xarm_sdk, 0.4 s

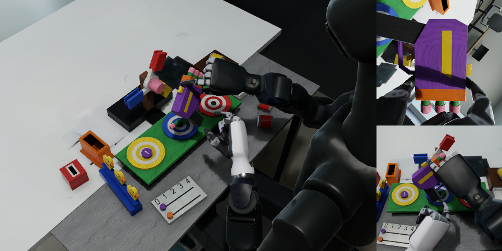R 441 41 265, 83 31 -46, 17 65 74, 65, tips 13 83 172, 12 163 186, -2 93 119, -22 96 123, -41 100 123. L 358 51 203, 96 -1 -29, 15 -85 51, 40, tips 31 101 166, 32 163 174, 30 105 106, 50 108 102, 68 113 99. Camera -67 579 1036, 43 -45 -78, -72 -70 0
right.set_servo_cartesian([440.6, 41.1, 265.4, 121.7, 29.1, 127.4])
right.set_gripper_position(589)
right.move_thumb(12.5, 83.1, 171.9)
right.move_index(11.8, 163.1, 185.9)
right.move_middle(-2.2, 92.7, 118.5)
right.move_ring(-21.6, 96.4, 123.4)
right.move_little(-40.7, 99.8, 122.6)
left.set_servo_cartesian([358.5, 51.1, 203.4, 120.0, -53.9, 64.4])
left.set_gripper_position(350)
left.move_thumb(30.6, 101.3, 165.9)
left.move_index(32.4, 162.8, 174.0)
left.move_middle(30.4, 105.4, 105.7)
left.move_ring(50.5, 107.9, 102.3)
left.move_little(67.5, 113.4, 99.3)

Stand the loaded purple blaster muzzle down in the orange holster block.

right.set_servo_cartesian([453.7, 38.3, 248.7, 121.8, 11.4, 130.8])
right.set_gripper_position(397)
right.move_thumb(12.5, 82.9, 171.9)
left.set_servo_cartesian([356.2, 76.6, 210.4, 118.0, -58.2, 62.8])
left.set_gripper_position(345)
left.move_index(32.4, 162.7, 174.0)
